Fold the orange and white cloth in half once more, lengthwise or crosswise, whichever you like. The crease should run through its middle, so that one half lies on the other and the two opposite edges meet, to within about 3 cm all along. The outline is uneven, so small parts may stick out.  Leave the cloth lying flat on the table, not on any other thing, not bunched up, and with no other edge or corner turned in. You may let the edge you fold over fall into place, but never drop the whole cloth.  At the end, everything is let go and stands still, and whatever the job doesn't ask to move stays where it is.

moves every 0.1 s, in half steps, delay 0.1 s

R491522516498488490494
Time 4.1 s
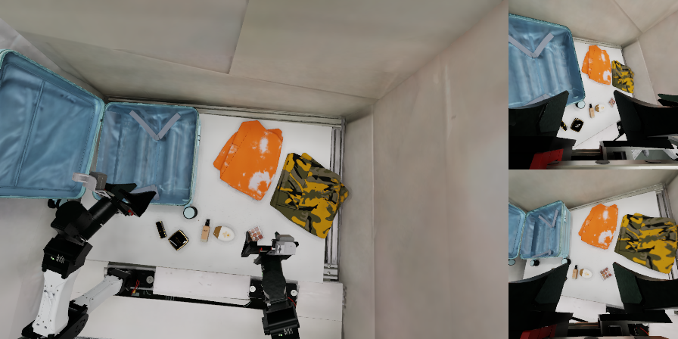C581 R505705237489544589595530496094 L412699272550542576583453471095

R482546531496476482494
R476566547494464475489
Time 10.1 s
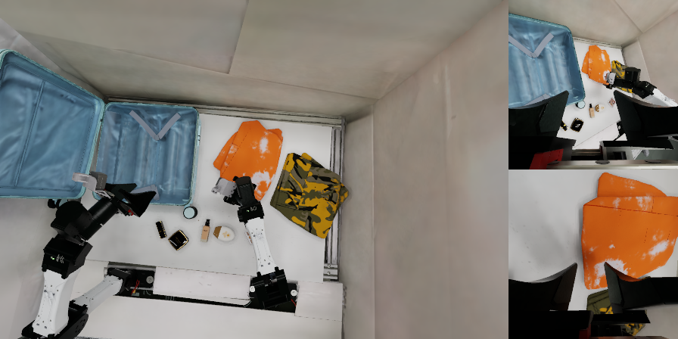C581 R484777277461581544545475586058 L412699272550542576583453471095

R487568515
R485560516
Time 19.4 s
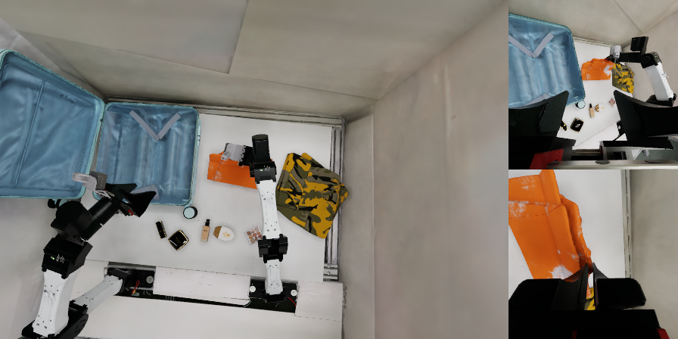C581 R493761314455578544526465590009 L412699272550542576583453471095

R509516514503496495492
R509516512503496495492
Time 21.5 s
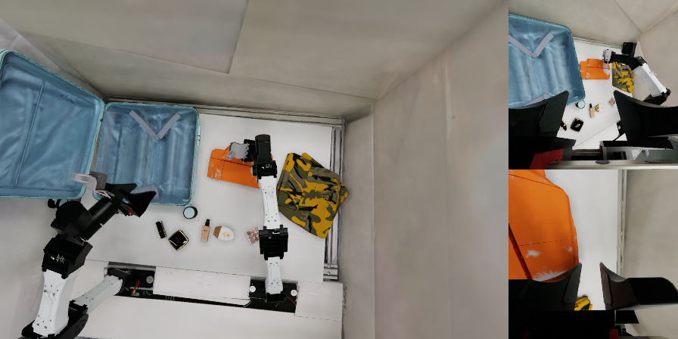C581 R500771323464574556519447583039 L412699272550542576583453471095

R486340464526498506500
R485382434515498505500
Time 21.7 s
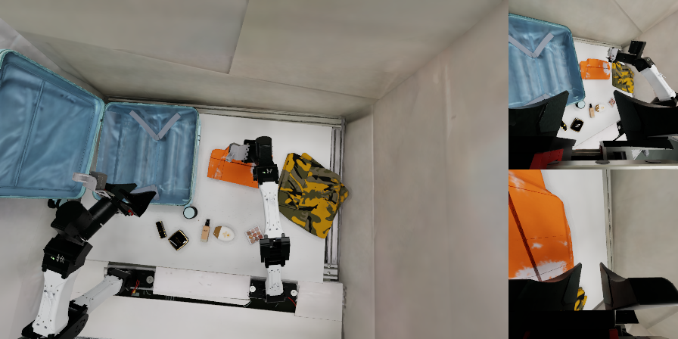C581 R500760324464569563520440577039 L412699272550542576583453471095

R488400404507498505500
R486390405510498506500
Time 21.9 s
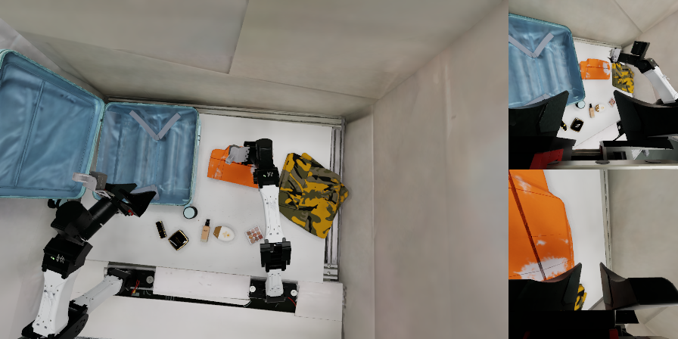C581 R501760317464571560519443580039 L412699272550542576583453471095

R484378411516498507517
R483384409516498507517
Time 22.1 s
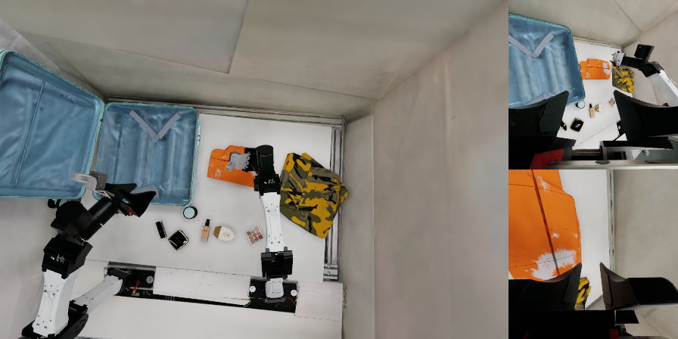C581 R502754310464570561519441578050 L412699272550542576583453471095

R483404407512498506512
R482414404510498506514
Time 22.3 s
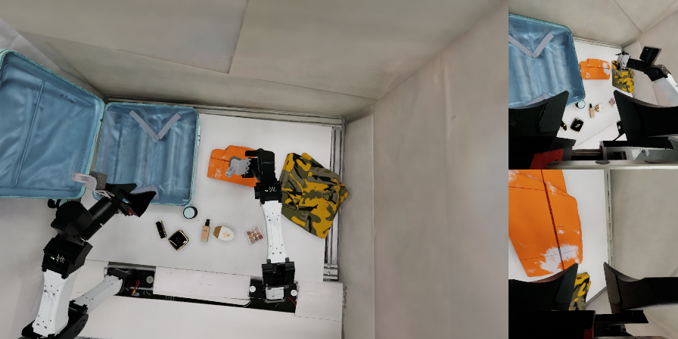C581 R502751305464570562519441578056 L412699272550542576583453471095

R481422400510498506514
R481430398508498506510
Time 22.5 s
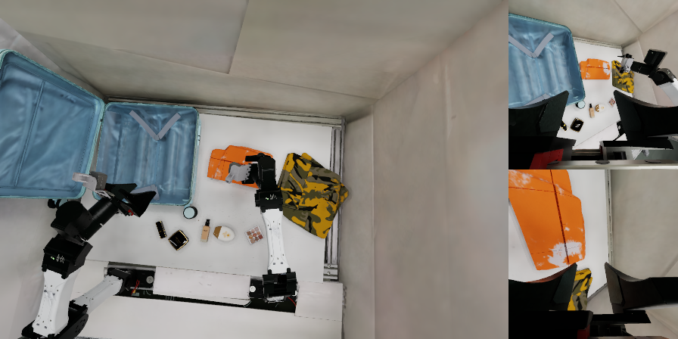C581 R502748299464570562519440578068 L412699272550542576583453471095

R482430395510498506514
R483428399510500508513
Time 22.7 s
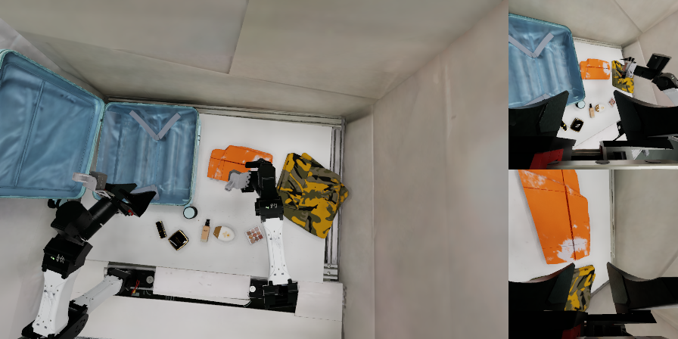C581 R502746293464569562518440578073 L412699272550542576583453471095

R483438401508500506510
R483446424506500507500
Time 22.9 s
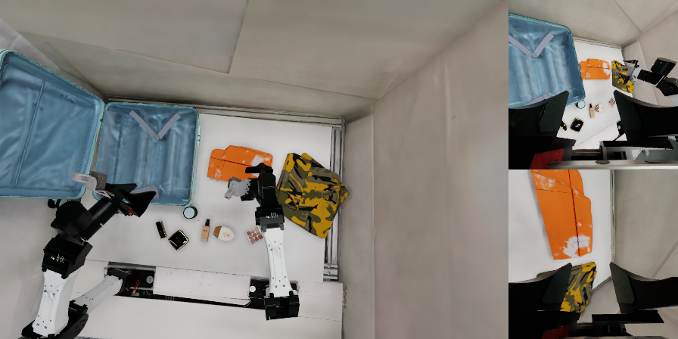C581 R502743287464568564518438577081 L412699272550542576583453471095

R484456430504500507514
R485468434500500508513
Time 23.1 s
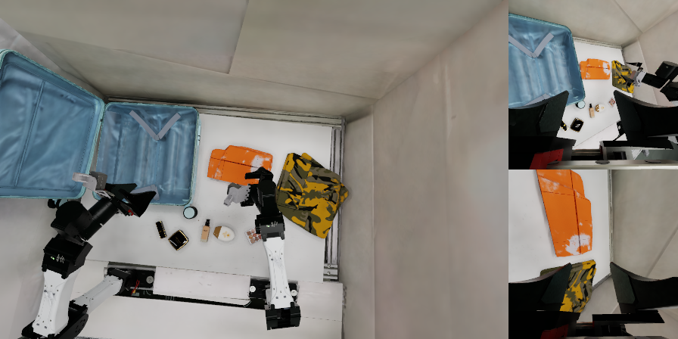C581 R502740284464567565518436575086 L412699272550542576583453471095

R488476429498500509509
R487470433500500508500
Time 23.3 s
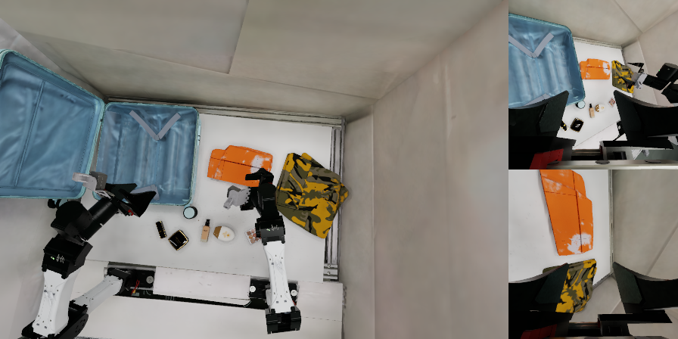C581 R502740281464567565518437576095 L412699272550542576583453471095

R484468438500500508500
R483468444500500508500
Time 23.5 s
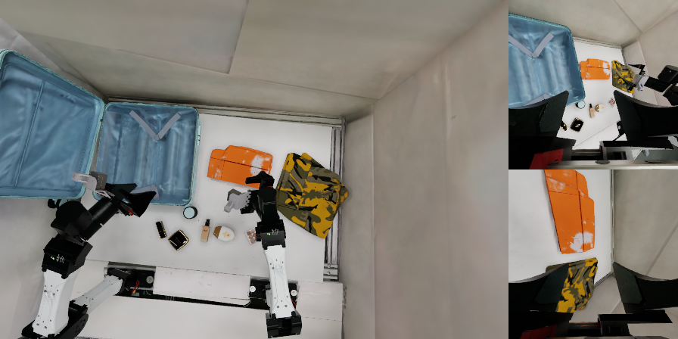C581 R502739278464567565518436575095 L412699272550542576583453471095

R484474446498502509500
R486478448498502509500
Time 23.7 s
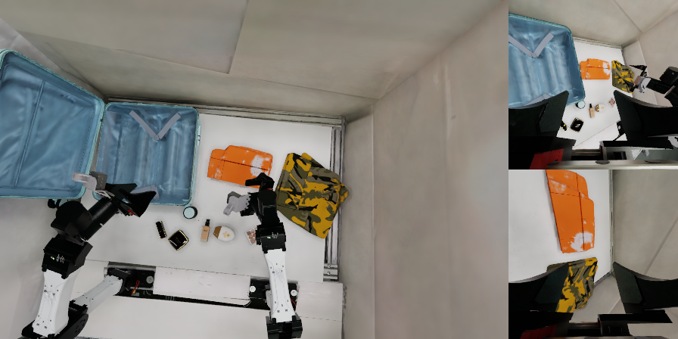C581 R502738277464566565517436575095 L412699272550542576583453471095

R487480445498502509500
R486478450498502509500
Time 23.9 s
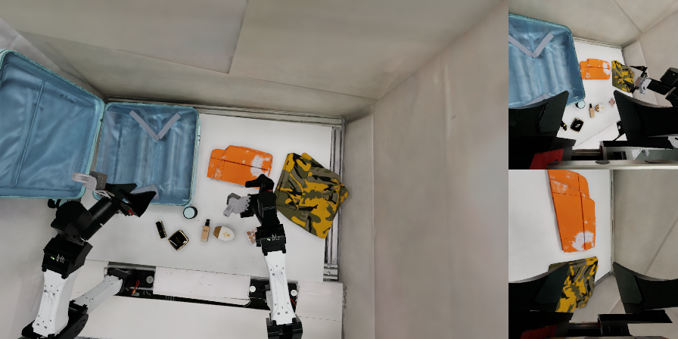C581 R502738275464567565518436575095 L412699272550542576583453471095

R486478456498502509500
R485480462498502509500
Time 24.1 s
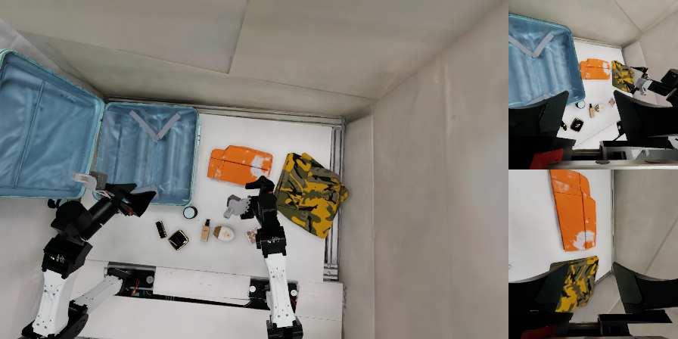C581 R502737274464567565518436575095 L412699272550542576583453471095

R486482464498500509500
R486482464498500509500
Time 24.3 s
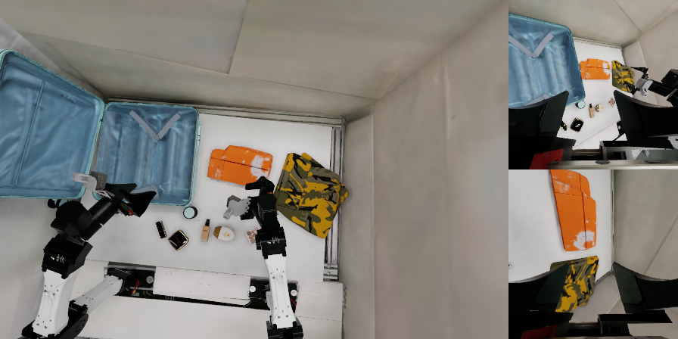C581 R502737274464567565518436575095 L412699272550542576583453471095

R484482467498500509500
R485482471500500508500
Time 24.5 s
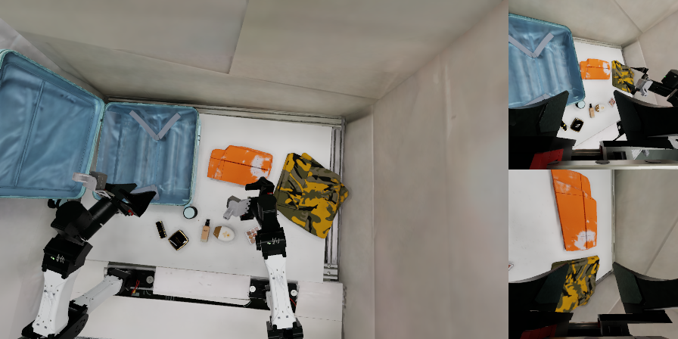C581 R502736272463567565519437575095 L412699272550542576583453471095

R489486480499500506500
R493498489
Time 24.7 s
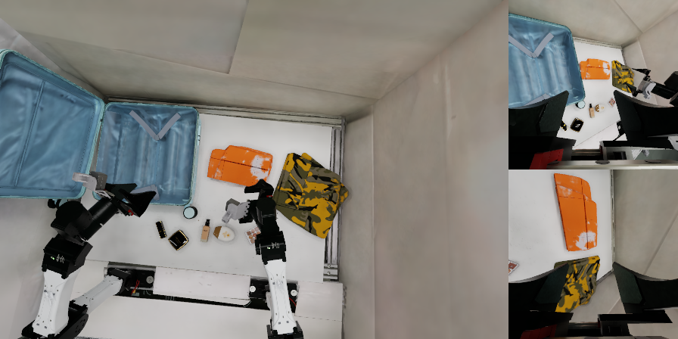C581 R501734270463566566520436575095 L412699272550542576583453471095

R497506497
R496508501
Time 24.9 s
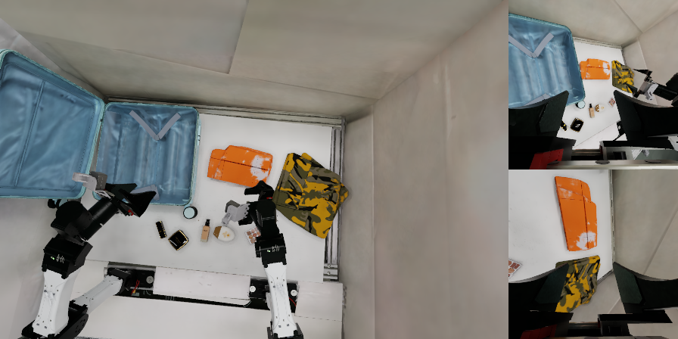C581 R501734270463566565521437575095 L412699272550542576583453471095

R497506503
R499504504
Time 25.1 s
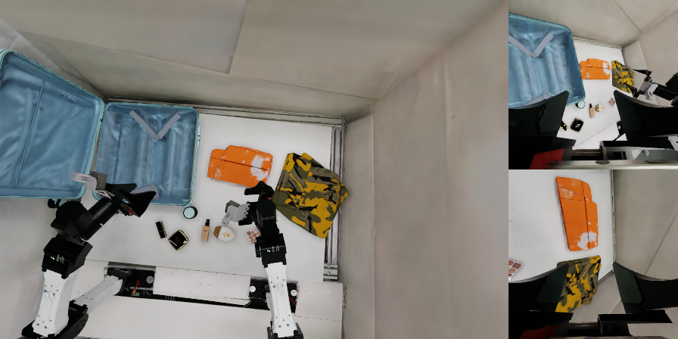C581 R501735269462566565521438575095 L412699272550542576583453471095

R499504504
R499504504
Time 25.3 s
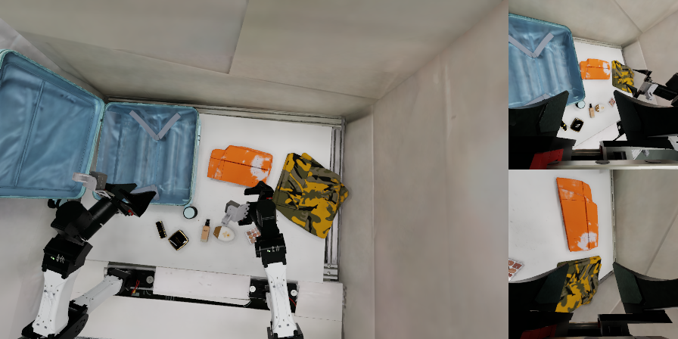C581 R500735269462566565521438575095 L412699272550542576583453471095

R499504504
R501504504
R501502504
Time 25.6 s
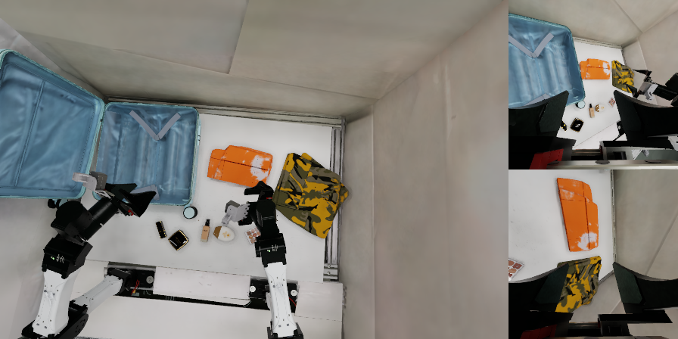C581 R500735269462566565521438576095 L412699272550542576583453471095

hold
hold
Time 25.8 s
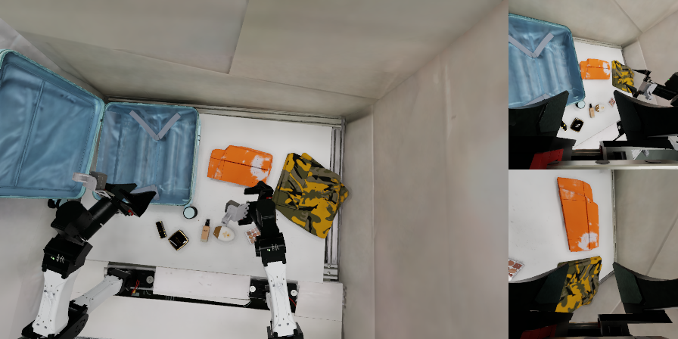C581 R500735270462566564521438576095 L412699272550542576583453471095

hold
hold
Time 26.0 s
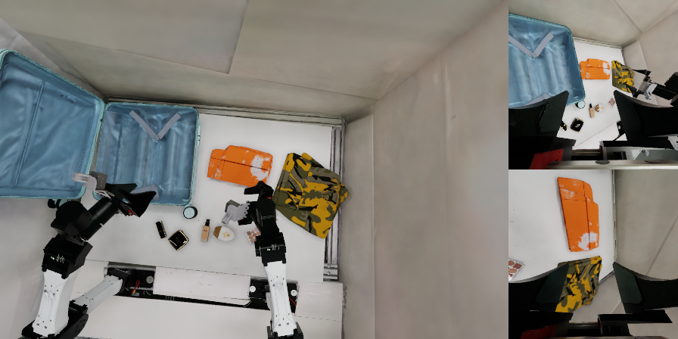C581 R500735270462566564521438576095 L412699272550542576583453471095

hold
hold
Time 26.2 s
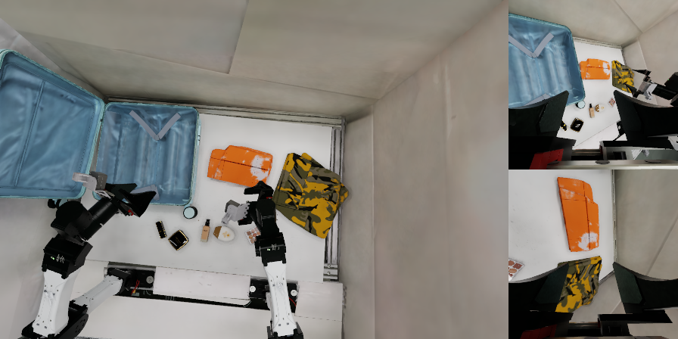C581 R500735270462566564521438576095 L412699272550542576583453471095

hold
hold
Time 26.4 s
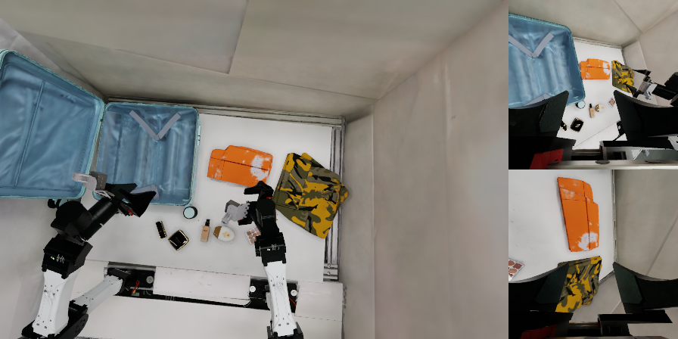C581 R500735270462566564521438576095 L412699272550542576583453471095

hold
hold
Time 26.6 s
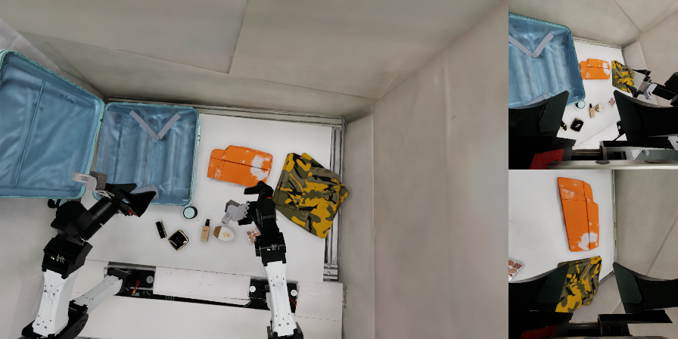C581 R500735270462566564520438576095 L412699272550542576583453471095

hold
hold
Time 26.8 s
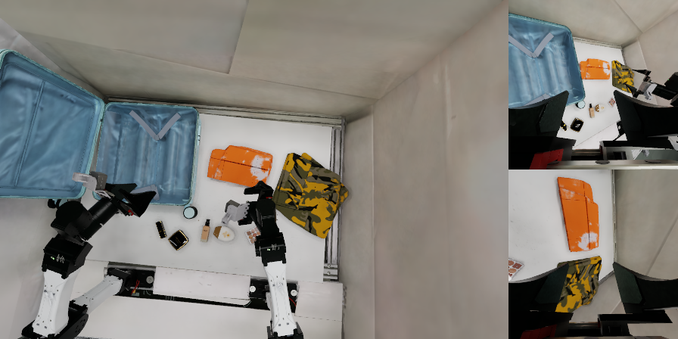C581 R500735270462566564520438576095 L412699272550542576583453471095

hold
hold
